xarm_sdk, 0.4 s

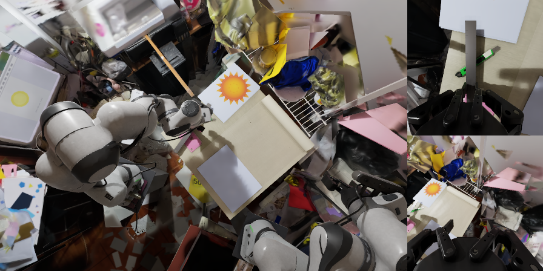R 350 -432 405, 49 0 -87, 3 -100 2, 88. L 391 161 37, 1 1 -100, -21 -98 -1, 25. Camera 201 26 1142, 14 6 -99, 38 -92 0
right.set_servo_cartesian([349.7, -432.3, 405.0, 178.7, -29.4, 2.4])
right.set_gripper_position(850)
left.set_servo_cartesian([390.8, 161.5, 36.9, -179.6, -0.2, -12.0])
left.set_gripper_position(244)

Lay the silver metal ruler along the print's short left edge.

left.set_servo_cartesian([333.2, 69.5, 67.7, -179.9, -0.3, -23.3])
left.set_gripper_position(1)
